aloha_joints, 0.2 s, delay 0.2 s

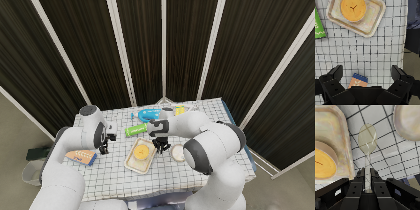R joints 5 9 16 -137 20 128 -12, 370 -41 113, -38 19 -91, -44 -90 -1, 8. L joints 1 -41 -1 -153 1 113 46, 338 254 323, 3 2 -100, -100 2 -3, 85. Camera -109 -22 1158, 65 -3 -76, -8 -100 -3
[0.013, -0.710, -0.013, -2.665, 0.016, 1.980, 0.801, 1.00, 0.094, 0.163, 0.283, -2.399, 0.356, 2.226, -0.217, 0.10]

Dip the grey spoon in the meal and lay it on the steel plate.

[0.013, -0.710, -0.013, -2.665, 0.016, 1.980, 0.801, 1.00, 0.061, 0.060, 0.236, -2.553, 0.262, 2.385, -0.263, 0.00]
